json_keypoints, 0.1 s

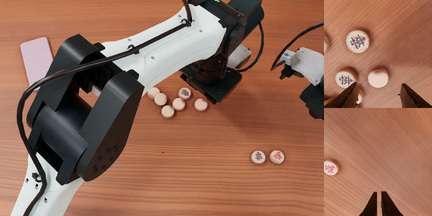R 293 -261 90, 0 0 -100, 67 -74 0, 6. L 354 -66 55, 9 -6 -99, -68 -73 -1, 39. Camera -7 20 707, 44 1 -90, 1 -100 0
{"right": {"points": [292.3, -260.7, 210.1, 284.0, -251.2, 90.1, 301.2, -270.1, 90.2]}, "left": {"points": [343.2, -58.0, 174.0, 333.7, -87.1, 54.4, 373.7, -44.3, 55.1]}}

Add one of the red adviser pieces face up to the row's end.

{"right": {"points": [289.6, -260.7, 204.9, 279.2, -251.1, 85.1, 296.4, -270.1, 84.8]}, "left": {"points": [346.8, -58.9, 167.0, 335.4, -87.6, 47.4, 375.7, -45.6, 47.7]}}
